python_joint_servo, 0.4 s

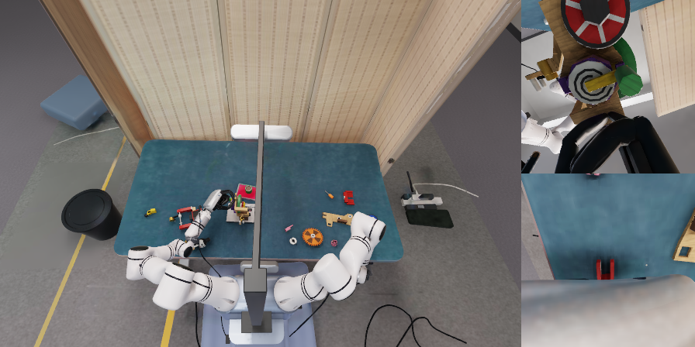R joints 46 -83 -39 -103 -17 95 -36, 269 -501 54, -2 -12 -99, 99 -11 -1, 40, tips -26 92 126, -43 124 147, -35 73 84, -48 74 69, -61 80 56. L joints -26 -97 -24 -75 101 57 325, 414 99 193, -5 -99 9, 95 -2 31, 0, tips 21 96 104, 51 104 132, 44 73 82, 57 75 69, 70 80 55. Camera -156 -2 1303, 54 -1 -84, -1 -100 1
right.servo_j([0.795, -1.450, -0.673, -1.794, -0.305, 1.661, -0.621])
right.gripper.move(0.040)
right.move_thumb(-0.026, 0.092, 0.126)
right.move_index(-0.043, 0.124, 0.147)
right.move_middle(-0.035, 0.073, 0.084)
right.move_ring(-0.048, 0.074, 0.069)
right.move_little(-0.061, 0.080, 0.056)
left.servo_j([-0.452, -1.696, -0.415, -1.315, 1.760, 0.990, 5.668])
left.gripper.move(0.000)
left.move_thumb(0.021, 0.096, 0.104)
left.move_index(0.051, 0.104, 0.132)
left.move_middle(0.044, 0.073, 0.082)
left.move_ring(0.057, 0.075, 0.069)
left.move_little(0.070, 0.080, 0.055)

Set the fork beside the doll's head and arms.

right.servo_j([0.758, -1.483, -0.688, -1.738, -0.303, 1.688, -0.645])
right.gripper.move(0.038)
left.move_thumb(0.022, 0.096, 0.105)
